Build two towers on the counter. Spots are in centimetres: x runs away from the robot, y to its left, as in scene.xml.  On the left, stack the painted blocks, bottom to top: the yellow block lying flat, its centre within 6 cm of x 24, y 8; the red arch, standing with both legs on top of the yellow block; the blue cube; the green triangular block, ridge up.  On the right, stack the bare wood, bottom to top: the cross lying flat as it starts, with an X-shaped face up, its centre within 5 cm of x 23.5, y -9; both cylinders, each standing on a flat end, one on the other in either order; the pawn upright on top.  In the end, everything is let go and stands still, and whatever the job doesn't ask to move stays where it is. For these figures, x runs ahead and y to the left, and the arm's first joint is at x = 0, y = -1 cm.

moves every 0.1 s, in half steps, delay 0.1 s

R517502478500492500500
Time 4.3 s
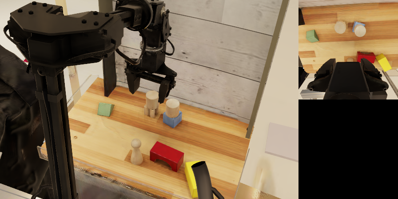C543 R496622379496599486411503545051

R534508453501484498500
R555516424504468499500
R571526402506456500500
R579534387507454498500
R581538383507454498500
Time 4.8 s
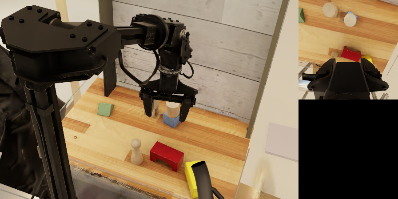C543 R509626363501600491401502511051

R562552403506462500500
R543564427505474504500
R520558458501486504500
R503548480497496503500
R496528493
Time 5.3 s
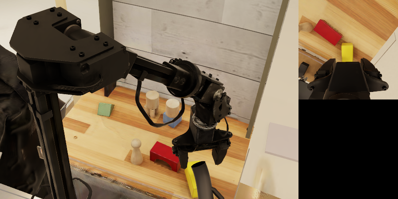C543 R520637349505600497401504486051

R493516494
R496510493
R495508495
R495508495
R495508495
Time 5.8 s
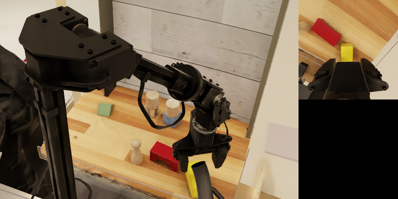C543 R520638349504600496401504486051

R495508495
R495508495
R495508495
R497506497
R499504498
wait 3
R498512499
R499522498
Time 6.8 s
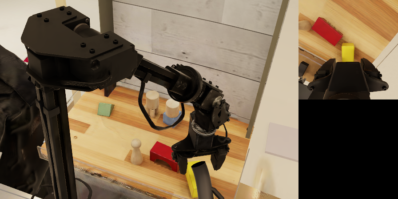C543 R520639349504600496401504485051

R497532497
R497534497
R496530499
R498526499
R498518499
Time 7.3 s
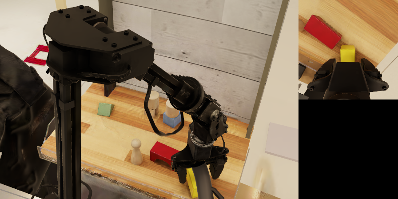C543 R520646348504600496401504485051

R496512499
R498504501
hold
hold
hold
R499500502500500500460
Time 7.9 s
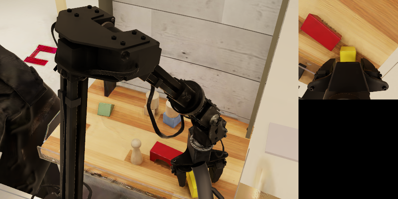C543 R520648348504600496401503485051

R500500500500500500460
R500500500500500500462
R500500500500500500473
R498500499500500500472
R498500499500500500472
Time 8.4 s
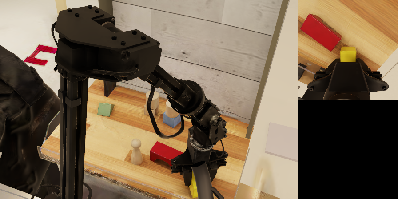C543 R520648348504600496401503485029

R508472502501502496490
R515446504504504495490
R504404514504500495490
R492376521502498494490
R476370525502498492490
R466376526504500493490
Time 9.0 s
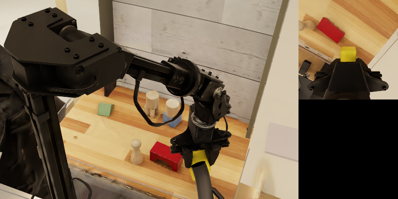C543 R518628349503600495401503487029

R443408532504500495490
R431436539504500495490
R403472541499498498490
R384494544496498499490
R377498553499494498490
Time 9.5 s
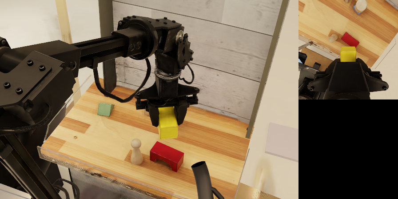C543 R499616359504600497400504492029

R381496562501492498490
R398522546501492498490
R410552531496494499490
R432586520496498501490
R447610510495500503490
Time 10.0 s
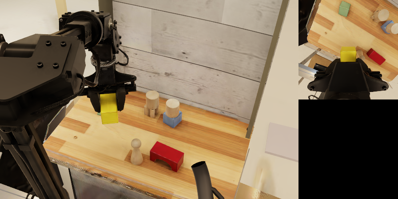C543 R477624369504600496401504490029

R466606501
R481594495
R495564496
R501542498498504499490
R502518501
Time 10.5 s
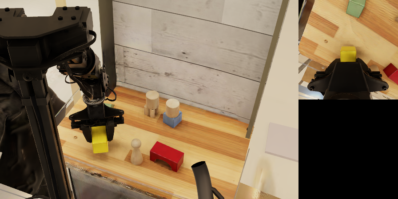C543 R473644370504600495401503489029

R500506500
hold
hold
R498506499
R501512498
R501516498
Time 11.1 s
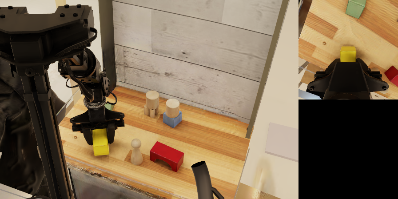C543 R473646370504600495401503489029

R499516498
R499510498
R499506498
hold
hold
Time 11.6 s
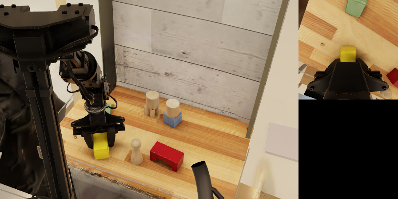C543 R473648370504600495401503490030

hold
hold
R501502498500500500523
R501502498500500500523
R501502498500502500519
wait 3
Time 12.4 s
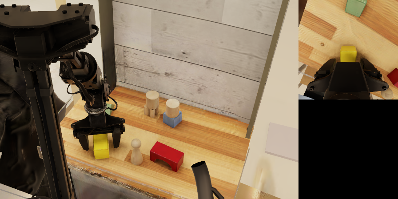C543 R473648370504600495401503490049

hold
R500472508502500499500
R502446515504498499500
R518410511504476499500
R536386506505456497500
R557392497507448498500
R576410490507452498500
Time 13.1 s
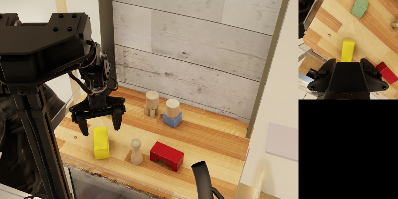C543 R478631369505600496406503466049

R599448480504452499500
R620474473504448501500
R616514466499454502500
R601542464499458502500
R566566471497462503500
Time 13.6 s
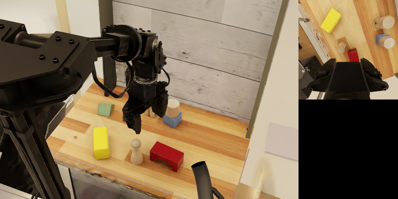C543 R504629364506600501436505423049

R542578476497466503500
R516562488497478503500
R505540495498490501500
R502516501498494499500
R500506500
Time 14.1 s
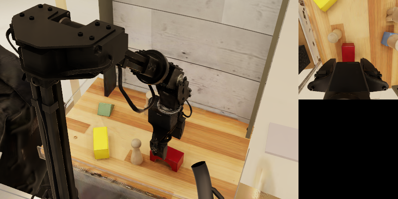C543 R508640362505600500446503416049

hold
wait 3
R500508500
R501518498
R499526498
R499528498
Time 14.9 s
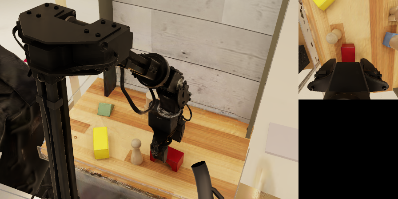C543 R508643362505600500446503416049

R499526498
R499522498
R498514499
R498510499
R500504500
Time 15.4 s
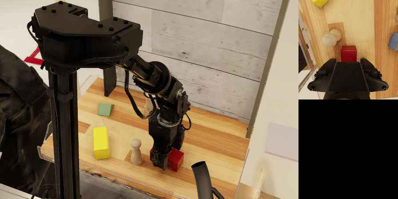C543 R508647362506600500447503415049

hold
hold
hold
R498500501502500501460
R498500499502500501460
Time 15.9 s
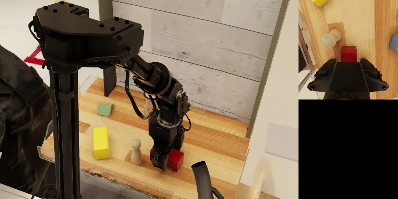C543 R508648362505600500447503416037

R500500500500500500463
R500500500500500500472
R500500500500500500472
R502500501500500500472
R507474504501504498490
R515446506503508497490
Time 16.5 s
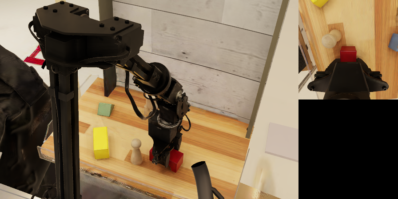C543 R508647362505600500447503415029

R503414519504520495490
R488390534504532493490
R474408561504536495490
R462434583501538496490
R444464588501538496490
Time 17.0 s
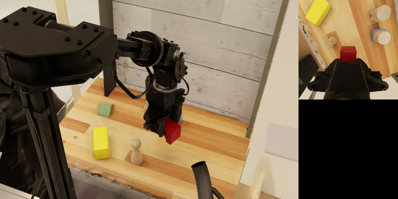C543 R504628370506600499424504436029

R431484584499536498490
R414492538498534499490
R402492495499534498490
R403500460501534498490
R405508446503534497490
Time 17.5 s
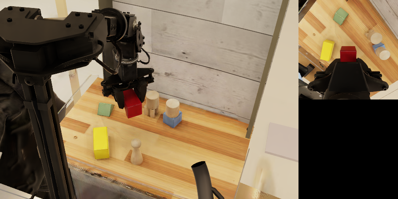C543 R484627375504600494405502468029

R431534458501534498490
R451556474500528500490
R479550488500518500490
R493538494498508499490
R501516502
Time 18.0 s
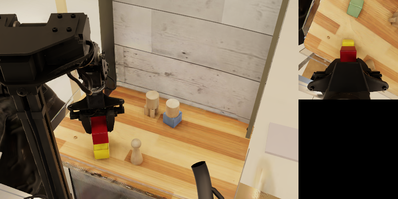C543 R474636369504600495401504487029

R500506500
hold
hold
hold
hold
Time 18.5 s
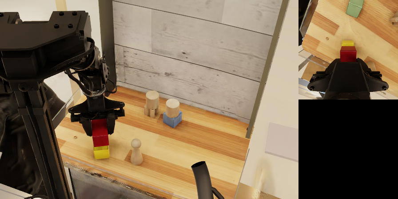C543 R474637369504600495401504488029

R496506501
R493512502
R496516501
R496516499
R501510498
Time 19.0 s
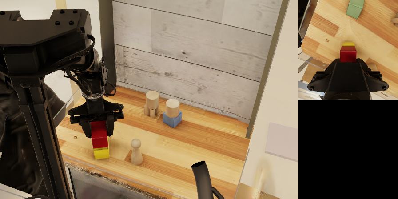C543 R473640370504600495401504489029

R502506499
R500504500
hold
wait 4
R501502498500500500522
R501502498498500499522
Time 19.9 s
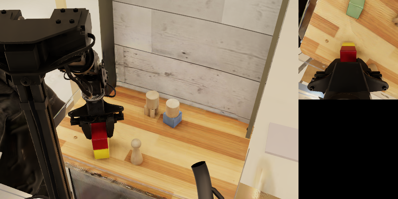C543 R473640370504600495401504489031

R500502500498500499519
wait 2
R499496502
R499496502
R502472507504500499500
R502448515506502500500
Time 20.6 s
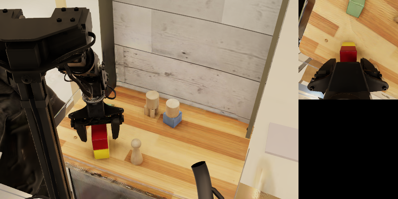C543 R473641369504600494401504489049

R512428522504496499500
R523416536507492498500
R533438561504490499500
R539464584502490501500
R560484590500490500500
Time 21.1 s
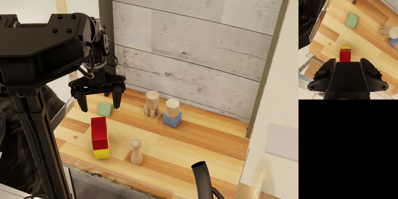C543 R476625381504600498401504484049

R579498582498490501500
R598504559499494502500
R606508536499494502500
R586526518499496502500
R565540514502498501500
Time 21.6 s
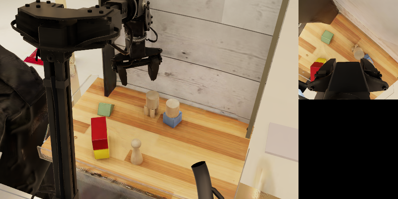C543 R496626394504600497403504475050

R531544502498498501500
R509538496
R501520496
R503506497
hold
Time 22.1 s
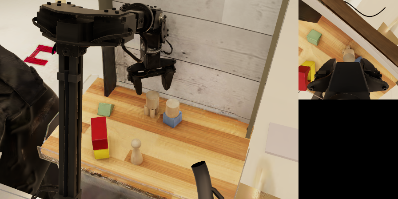C543 R500633395504600497403503475050

hold
hold
R505510497
R507520498
R505528495
R504532495
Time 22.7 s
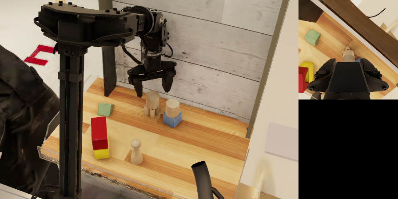C543 R500636395504600497403503474050

R503528497
R502524499
R501516498
R498512499
R500506500
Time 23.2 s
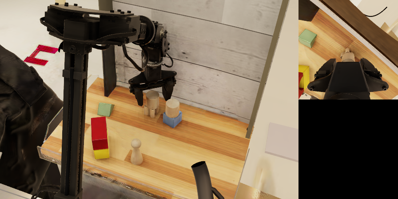C543 R500641394504600497403503474050

hold
hold
hold
R500500500500498500460
R500500500500498500460
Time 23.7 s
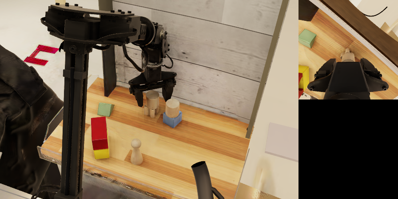C543 R500641394504600497403503474037

R500498500500498500463
R500500500500500500474
R498500499498500499474
R500500500500500500474
R505470504502500499490
R510442507505500497490
R509420498
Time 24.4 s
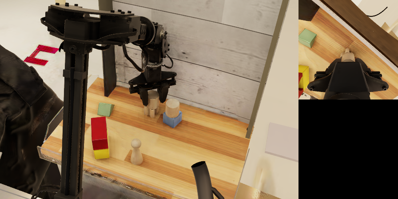C543 R500639394504600496404502474028

R507404490505498497490
R497438453501498498490
R488474424
R505502410
R528510414502502501490
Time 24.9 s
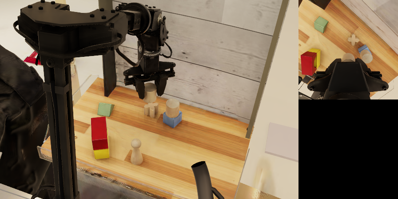C543 R499629380503600496404502472028

R556524433
R571536447499504502490
R557556466
R536574475498506501490
R514562487
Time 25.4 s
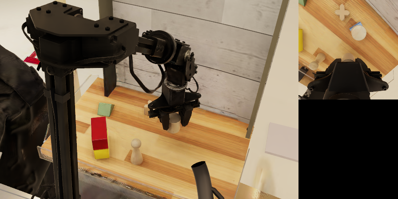C543 R511639371504600498404503473028

R503540497
R499516502
R500506500
hold
hold
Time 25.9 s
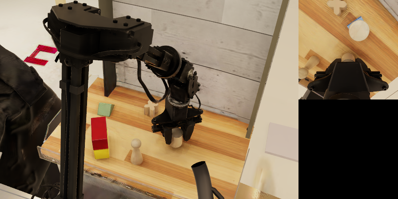C543 R512644370503600496403502474028

hold
R500506500
R499512498
R499516498
R499516498
R499512498
R498508499
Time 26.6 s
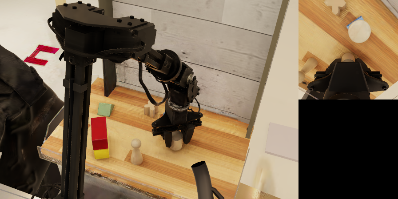C543 R512647370503600497403502474028

hold
hold
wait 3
R500500500501500498524
R500500500501498498524
R501500498500500500520
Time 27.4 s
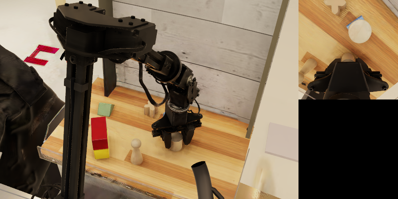C543 R512648370504600497403503474046

hold
hold
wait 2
R505474504502500499500
R513450506503502497500
R501416519506480493500
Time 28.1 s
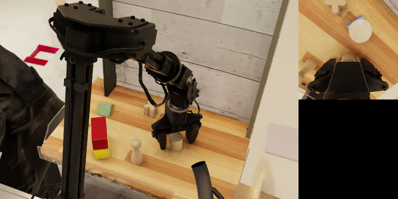C543 R511646370503600496403502474049

R489392530509458490500
R479394546511450489500
R474406557513454489500
R460446574509454490500
R453478586507452490500
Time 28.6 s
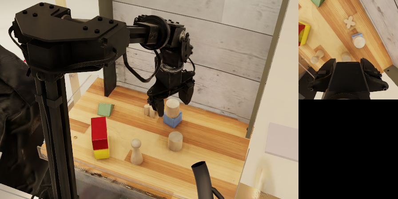C543 R507624383510599508421513441049

R451516586507452490500
R455546579506454487500
R469568545501458488500
R477582514498462491500
R491558502499480496500
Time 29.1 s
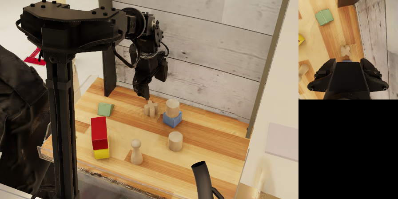C543 R501635396514598516446521419050

R503538497498496499500
R503514503
R502504501
hold
hold
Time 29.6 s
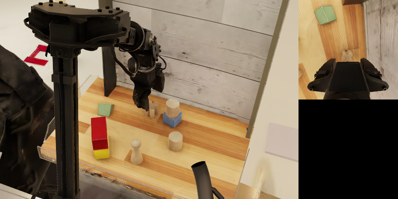C543 R500640396514598515448520417050

hold
R506510500
R511520497
R508530494
R505534497
R504532495
R504526495
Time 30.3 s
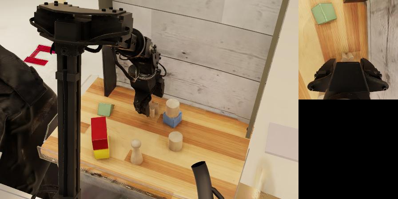C543 R501646396514598516450521416050

R501516498
R500510500
R500506500
hold
hold
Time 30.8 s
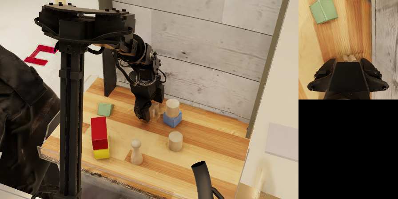C543 R501648396514598515449520416050

hold
R500502500500502500460
R500500500500502500460
R500500500500500500463
R500500500500500500474
